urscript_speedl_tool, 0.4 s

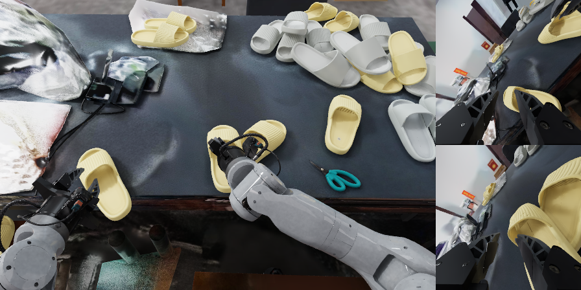R 3 658 477, -29 48 83, 67 72 -19, 34. L -298 581 333, 5 41 91, 63 69 -35, 30. Camera 771, 0 81 59, 100 0 0

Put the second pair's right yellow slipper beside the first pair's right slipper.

speedl(in_tool([-0.010, 0.022, 0.106, 0.00, 0.01, 0.00]), a=5) # right
rq_move(144) # right
speedl(in_tool([0.000, 0.000, 0.000, 0.00, 0.00, 0.00]), a=5) # left
rq_move(158) # left
